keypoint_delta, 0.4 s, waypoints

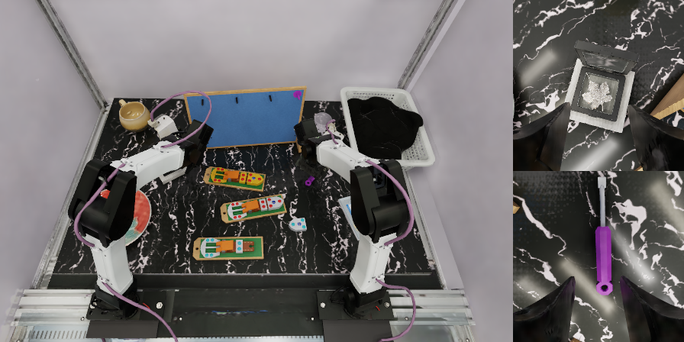R 206 842 536, 30 85 42, 79 3 -62, 45. L -263 790 555, -65 52 56, 66 2 75, 60. Camera 889, 2 84 54, 100 -2 0

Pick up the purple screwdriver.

R502525500504506487498502493 L500500500503500504497500497
